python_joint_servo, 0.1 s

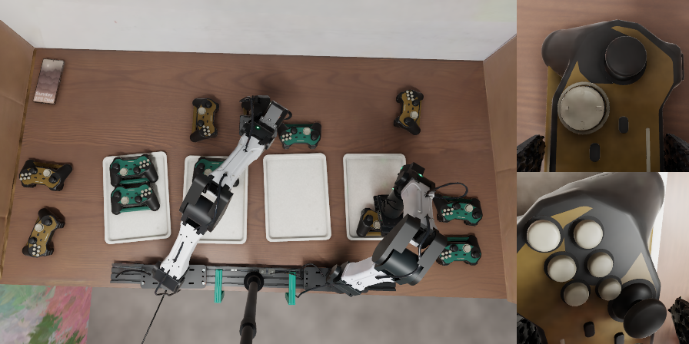R joints -30 108 62 -64 11 60, 179 -402 39, -39 0 -92, -92 -2 39, 78. L joints -33 140 110 -37 -21 -29, 506 8 37, 51 11 -85, 4 -99 -11, 75. Camera 142 8 1147, 17 -1 -99, 2 -100 1
right.servo_j([-0.528, 1.880, 1.077, -1.109, 0.188, 1.039])
right.gripper.move(0.078)
left.servo_j([-0.573, 2.437, 1.924, -0.653, -0.359, -0.503])
left.gripper.move(0.075)

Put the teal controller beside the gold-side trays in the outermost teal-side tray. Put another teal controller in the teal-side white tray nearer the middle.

right.servo_j([-0.523, 1.816, 1.202, -1.259, 0.185, 1.043])
right.gripper.move(0.079)
left.servo_j([-0.579, 2.400, 1.945, -0.705, -0.355, -0.508])
